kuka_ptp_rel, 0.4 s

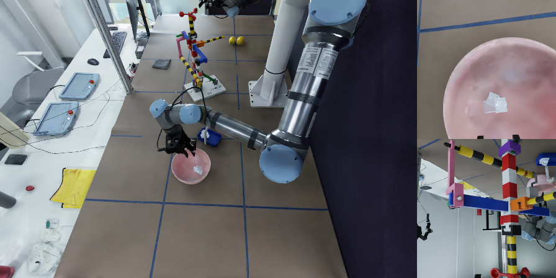R joints 51 -85 121 -9 107 -149, 446 -220 479, 47 86 -22, -88 48 1, 44. L joints -65 -104 -96 -67 -132 -108, 483 591 140, -33 12 -94, 94 6 -33, 33. Camera 360 1117 1016, 3 -58 -82, -100 -4 -2

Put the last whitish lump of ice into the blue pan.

R: GRIP(44.5)
L: PTP_REL {A1 -0.29, A2 0.20, A3 0.30, A4 -0.38, A5 -0.18, A6 -2.10}
L: GRIP(33.1)
